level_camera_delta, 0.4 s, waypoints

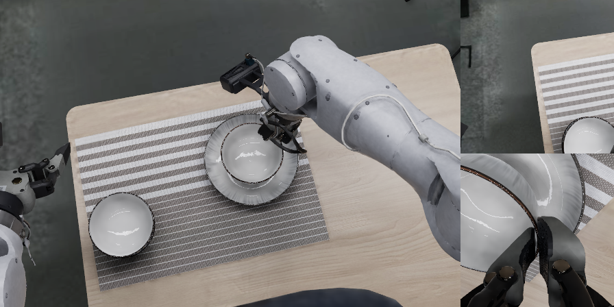R 83 1021 305, -12 99 -9, 76 15 63, 2. L -298 789 216, -6 55 83, 100 1 6, 121. Camera 1098, 0 97 25, 100 0 0

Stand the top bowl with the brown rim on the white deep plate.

R500500500500500500529
